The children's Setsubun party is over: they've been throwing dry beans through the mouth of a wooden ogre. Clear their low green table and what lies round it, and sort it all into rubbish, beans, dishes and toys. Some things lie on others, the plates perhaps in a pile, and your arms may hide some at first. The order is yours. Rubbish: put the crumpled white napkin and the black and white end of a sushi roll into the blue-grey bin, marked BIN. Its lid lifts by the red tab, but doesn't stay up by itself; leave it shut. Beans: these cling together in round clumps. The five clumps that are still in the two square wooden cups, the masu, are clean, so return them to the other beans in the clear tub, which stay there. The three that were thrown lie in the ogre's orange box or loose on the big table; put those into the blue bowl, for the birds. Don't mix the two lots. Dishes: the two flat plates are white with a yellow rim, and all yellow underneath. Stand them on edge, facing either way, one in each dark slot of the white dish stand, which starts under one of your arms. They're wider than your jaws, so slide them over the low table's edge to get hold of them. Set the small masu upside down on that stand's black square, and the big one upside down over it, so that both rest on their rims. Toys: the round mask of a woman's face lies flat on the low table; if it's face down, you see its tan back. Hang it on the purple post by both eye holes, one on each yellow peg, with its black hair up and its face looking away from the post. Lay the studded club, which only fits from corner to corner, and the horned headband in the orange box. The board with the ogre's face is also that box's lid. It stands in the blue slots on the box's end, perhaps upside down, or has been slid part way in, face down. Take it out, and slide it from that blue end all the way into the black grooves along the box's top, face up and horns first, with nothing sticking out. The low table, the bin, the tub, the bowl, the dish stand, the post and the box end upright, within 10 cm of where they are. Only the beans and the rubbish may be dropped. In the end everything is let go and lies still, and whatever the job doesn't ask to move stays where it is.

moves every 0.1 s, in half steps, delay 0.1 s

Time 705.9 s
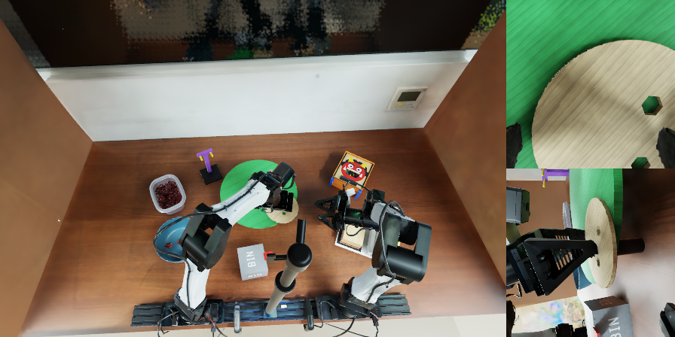C556 R550720354409528532526596490089 L515731364515596522598488485090

L540498500504506496500
L544496498502504496500
L547494491501502494500
L543494492501502492500
L541492490499504490500
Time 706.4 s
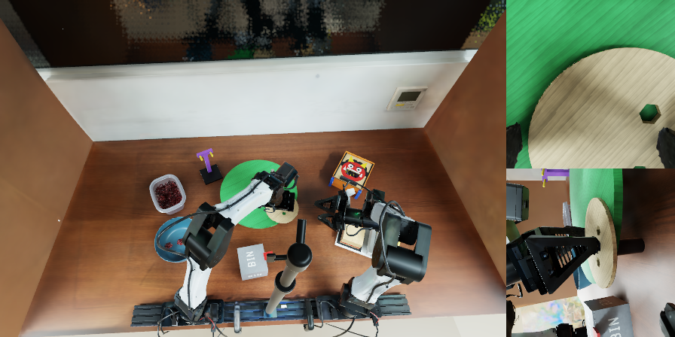C556 R550720354409528532526596490089 L516731365512596525599492485090

L541492490497504488500
L541492490497504488500
L541492488499506488500
L539492488499506488500
L537492488497506488500
